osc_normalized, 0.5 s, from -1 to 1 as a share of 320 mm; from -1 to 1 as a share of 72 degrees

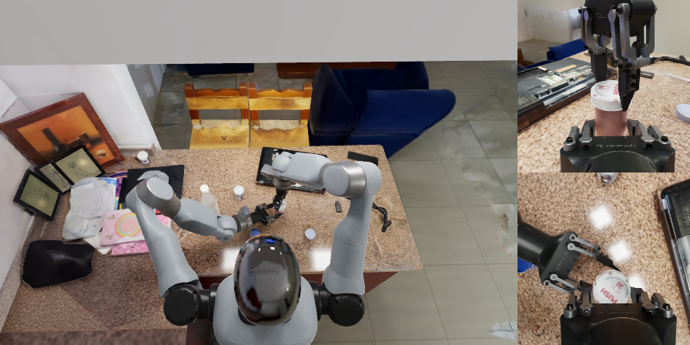R 451 -91 90, -1 0 -100, 88 -48 -1, 55. L 451 -90 42, 46 -79 -40, -87 -50 0, 48. Camera -150 23 1272, 55 -2 -84, -3 -100 0

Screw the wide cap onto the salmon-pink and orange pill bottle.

[-0.007, -0.009, -0.001, -0.006, 0.003, 0.023, 0.72, 0.003, -0.001, 0.004, 0.000, 0.000, 0.000, 0.87]
